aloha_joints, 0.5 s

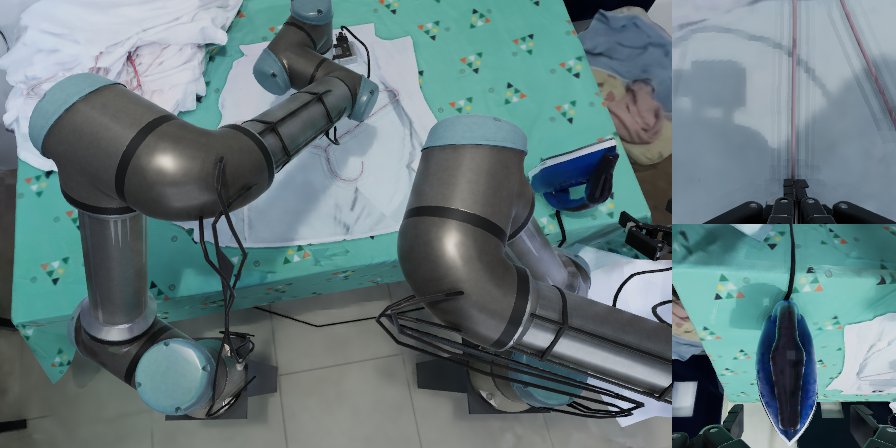R joints -19 -126 133 -60 -48 -136, 263 -498 247, 77 21 -60, -24 97 3, 88. L joints 58 -58 92 -124 -90 -135, 623 76 39, 0 0 -100, -97 -24 0, 4. Camera -12 46 1013, 32 -1 -95, -2 -100 0
[1.017, -1.015, 1.613, -2.171, -1.572, -2.360, 0.05, -0.324, -2.199, 2.313, -1.040, -0.844, -2.376, 1.00]

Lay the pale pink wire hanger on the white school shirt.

[1.014, -1.005, 1.614, -2.183, -1.572, -2.364, 0.00, -0.324, -2.199, 2.313, -1.040, -0.844, -2.376, 1.00]
